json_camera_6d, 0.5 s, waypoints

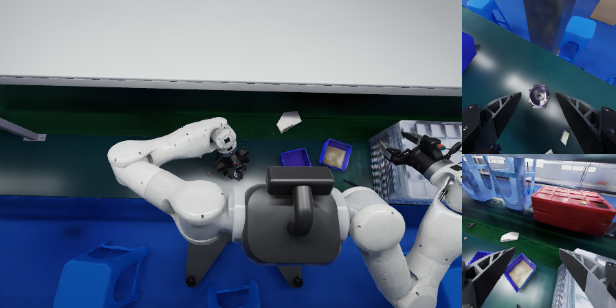R 548 -49 782, -26 -61 75, 94 -33 6, 80. L 28 78 1006, 25 64 73, -86 50 -14, 64. Camera 1030, 1 -26 -96
{"right": {"position": [0.548, -0.049, 0.782], "rotation": [-0.207, -0.723, -0.659, 0.943, -0.328, 0.064], "gripper": 0.080}, "left": {"position": [0.028, 0.078, 1.006], "rotation": [0.451, 0.590, -0.670, -0.856, 0.499, -0.138], "gripper": 0.064}}

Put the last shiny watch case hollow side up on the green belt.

{"right": {"position": [0.548, -0.049, 0.782], "rotation": [-0.207, -0.723, -0.659, 0.943, -0.328, 0.064], "gripper": 0.080}, "left": {"position": [0.025, 0.086, 1.025], "rotation": [0.477, 0.575, -0.664, -0.840, 0.521, -0.152], "gripper": 0.064}}
